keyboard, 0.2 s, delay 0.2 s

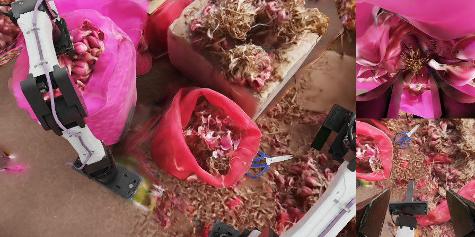R 359 767 191, 24 88 40, 87 -1 -50, 87. L -340 922 510, -7 98 19, 94 0 33, 39. Camera 1385, 0 94 33, 100 0 0

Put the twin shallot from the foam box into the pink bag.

L> f4 w1 x6
